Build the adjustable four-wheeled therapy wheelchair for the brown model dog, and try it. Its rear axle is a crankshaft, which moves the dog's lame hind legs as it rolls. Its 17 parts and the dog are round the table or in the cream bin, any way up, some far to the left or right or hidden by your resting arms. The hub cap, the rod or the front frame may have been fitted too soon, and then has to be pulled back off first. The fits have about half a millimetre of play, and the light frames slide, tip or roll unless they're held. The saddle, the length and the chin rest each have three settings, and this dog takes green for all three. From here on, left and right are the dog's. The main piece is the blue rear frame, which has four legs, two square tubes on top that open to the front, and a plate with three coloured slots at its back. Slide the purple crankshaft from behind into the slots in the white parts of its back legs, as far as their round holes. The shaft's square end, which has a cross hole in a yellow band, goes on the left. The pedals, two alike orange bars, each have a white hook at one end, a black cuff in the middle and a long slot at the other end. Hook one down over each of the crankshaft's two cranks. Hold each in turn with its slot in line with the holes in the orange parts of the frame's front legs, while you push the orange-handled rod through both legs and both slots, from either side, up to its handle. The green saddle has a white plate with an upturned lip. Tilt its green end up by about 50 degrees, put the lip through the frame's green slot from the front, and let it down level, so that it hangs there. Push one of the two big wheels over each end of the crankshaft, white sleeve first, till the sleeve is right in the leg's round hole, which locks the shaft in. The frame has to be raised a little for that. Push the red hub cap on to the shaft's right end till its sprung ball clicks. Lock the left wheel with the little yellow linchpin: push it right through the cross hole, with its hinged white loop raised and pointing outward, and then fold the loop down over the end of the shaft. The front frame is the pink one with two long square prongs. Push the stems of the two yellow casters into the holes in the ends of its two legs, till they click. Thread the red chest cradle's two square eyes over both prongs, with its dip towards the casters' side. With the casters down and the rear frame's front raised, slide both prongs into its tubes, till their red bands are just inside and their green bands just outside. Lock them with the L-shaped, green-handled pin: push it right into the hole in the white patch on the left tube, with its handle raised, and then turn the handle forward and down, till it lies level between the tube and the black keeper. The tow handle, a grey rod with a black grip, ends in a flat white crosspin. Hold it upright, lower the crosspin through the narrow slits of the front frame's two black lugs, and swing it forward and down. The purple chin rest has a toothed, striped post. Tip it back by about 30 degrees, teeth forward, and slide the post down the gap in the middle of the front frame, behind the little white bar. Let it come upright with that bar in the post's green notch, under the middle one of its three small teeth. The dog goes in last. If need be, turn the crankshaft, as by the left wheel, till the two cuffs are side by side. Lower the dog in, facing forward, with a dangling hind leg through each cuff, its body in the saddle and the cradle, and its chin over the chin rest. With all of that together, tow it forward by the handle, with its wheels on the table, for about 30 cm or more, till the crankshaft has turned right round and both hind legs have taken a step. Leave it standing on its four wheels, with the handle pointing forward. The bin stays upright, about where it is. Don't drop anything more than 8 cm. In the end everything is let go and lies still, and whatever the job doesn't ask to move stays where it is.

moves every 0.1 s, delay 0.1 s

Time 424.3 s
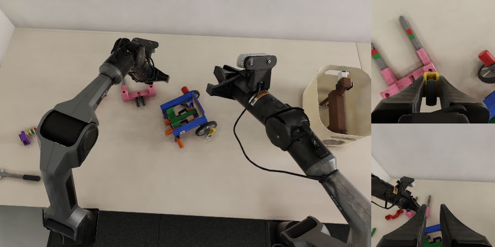C568 R516646343450542576585540533016 L470691365509597523596498472019

R447556488488493505500
R448556485488494504500
R446553483489495505500
R444550482490496506500
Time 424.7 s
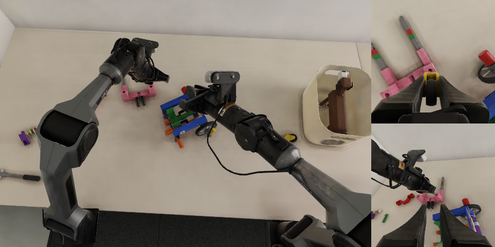C568 R498664338443549566581548534016 L470691365509597523596498472019

R438539486493498510500
R433529491495500513500
R428511500498505517500
R426495508502508521500
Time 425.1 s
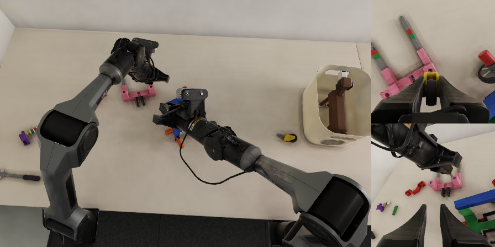C568 R477676334437547562575559531016 L470691365509597523596498472019

R429486512504513523500
R432484513505516523500
R439493509503521521500
R444503504501524520500
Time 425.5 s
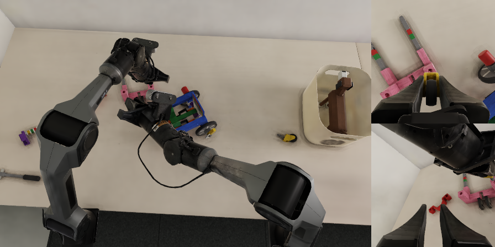C568 R453672339439527575562575523016 L470691365509597523596498472019

R456525494496528515500
R466543484493530511500
R483559483490528502500
R496569486489526495500
